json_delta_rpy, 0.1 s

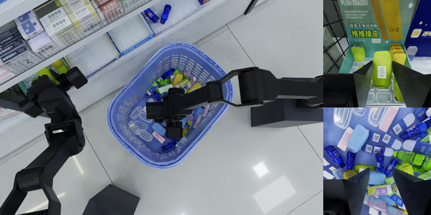R 191 -15 88, 0 2 -100, 81 -58 -1, 42. L 468 269 363, 94 6 -35, 6 -100 -1, 32. Camera 121 85 1058, 13 -8 -99, -53 -85 0

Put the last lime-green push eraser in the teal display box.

{"right": {"position": {"x": -0.3, "y": -0.5, "z": -0.5}, "grip": 0.49}, "left": {"grip": 0.34}}
